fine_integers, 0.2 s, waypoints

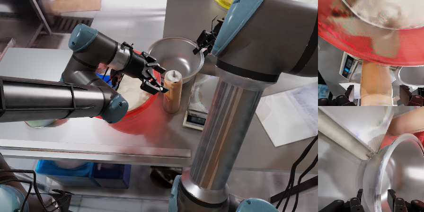R 656 -214 89, -18 62 -76, -22 73 65, 46. L 435 -74 174, 10 -73 -67, 99 14 0, 79. Camera -46 -83 781, 53 3 -85, 5 -100 -1
65569,-21408,8851,4128,-28338,-10412,4604,43462,-7430,17376,15865,18318,-7038,7919

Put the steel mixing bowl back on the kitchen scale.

65537,-21353,8855,4160,-28450,-10295,4596,43018,-3759,20730,15836,18238,-7042,7966
